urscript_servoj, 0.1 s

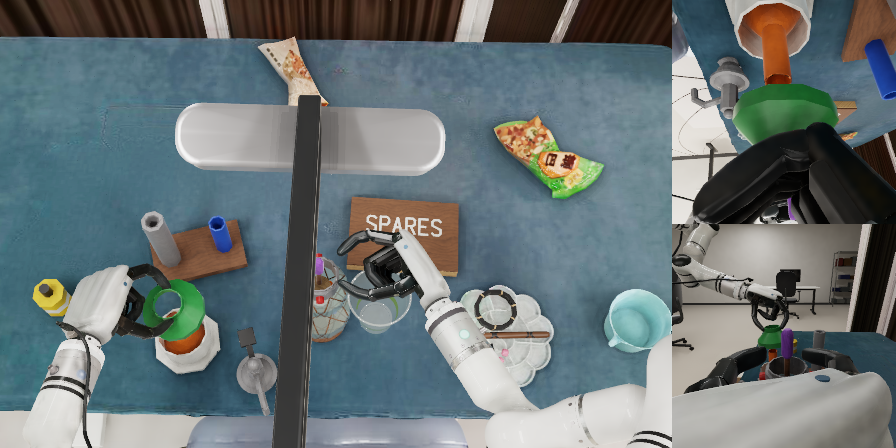R joints 45 -84 10 -111 -56 68 22, 386 -25 236, -1 100 0, 100 1 0, 36, tips 1 98 122, -13 129 147, -18 70 92, -34 75 80, -51 77 69. L joints -26 -66 -8 -130 51 73 21, 350 217 184, 16 -74 -66, 99 14 9, 41, tips -1 94 123, 16 131 147, 20 69 88, 37 74 78, 53 77 69. Camera 7 -18 1209, 42 0 -91, 0 -100 0
servoj([0.7802, -1.4587, 0.1775, -1.9458, -0.9731, 1.1817, 0.3897]) # right
rq_move(168) # right
set_thumb([0.001, 0.098, 0.122]) # right
set_index([-0.013, 0.129, 0.147]) # right
set_middle([-0.018, 0.070, 0.092]) # right
set_ring([-0.034, 0.075, 0.080]) # right
set_little([-0.051, 0.077, 0.069]) # right
servoj([-0.4579, -1.1480, -0.1392, -2.2604, 0.8848, 1.2780, 0.3621]) # left
rq_move(154) # left
set_thumb([-0.001, 0.094, 0.123]) # left
set_index([0.016, 0.131, 0.147]) # left
set_middle([0.020, 0.069, 0.088]) # left
set_ring([0.037, 0.074, 0.078]) # left
set_little([0.053, 0.077, 0.069]) # left

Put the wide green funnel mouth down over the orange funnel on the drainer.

rq_move(175) # right
servoj([-0.4979, -1.1334, -0.1503, -2.2794, 0.7918, 1.2685, 0.3900]) # left
rq_move(199) # left
